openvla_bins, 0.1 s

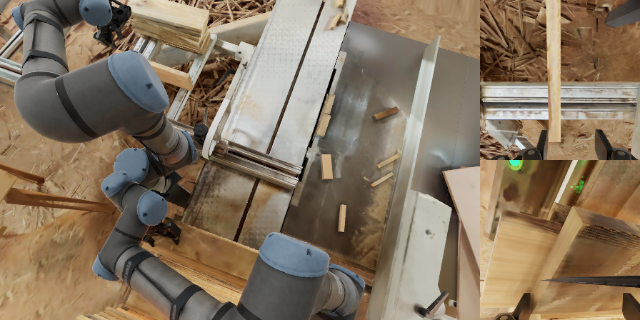R -254 288 874, 25 73 63, 97 -15 -21, 88. L -453 -438 936, -10 25 96, -36 90 -26, 48. Camera 996, 0 -27 -96

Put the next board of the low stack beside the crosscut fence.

128 128 128 128 128 128 254 128 128 128 128 128 128 139
